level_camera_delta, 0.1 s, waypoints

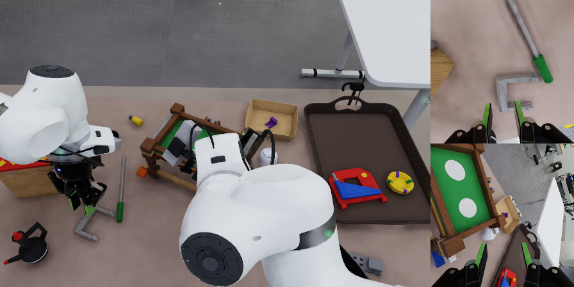R 50 522 407, 17 53 83, 49 -78 40, 52. L -309 689 366, -9 97 -24, 93 0 -38, 36. Camera 743, 0 78 63, 100 0 0

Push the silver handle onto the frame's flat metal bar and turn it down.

R500500500500500499499 L499524495500500500501
